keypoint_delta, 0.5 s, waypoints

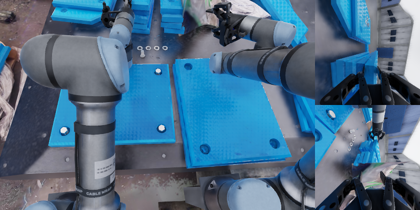R 243 526 648, -57 41 71, -24 -91 34, 62. L -102 593 801, 4 26 96, 0 -96 26, 42. Camera 753, 5 91 42, 100 -5 0

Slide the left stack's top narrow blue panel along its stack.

R500500500 L499498477499538490499461511
